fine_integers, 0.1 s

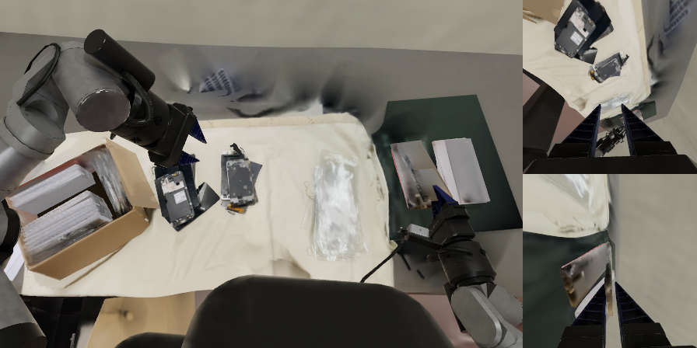R 399 -412 101, 92 14 -35, 35 4 93, 18. L 409 159 252, 11 -31 -95, 94 -28 20, 40. Camera 146 8 871, 33 2 -94, 6 -100 0
39920,-41198,10126,13894,15936,11131,1766,40910,15893,25220,22854,16538,-1299,3999

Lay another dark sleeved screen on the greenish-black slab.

40036,-41191,10177,14021,16050,11035,6045,40911,15902,25218,22853,16543,-1300,3984
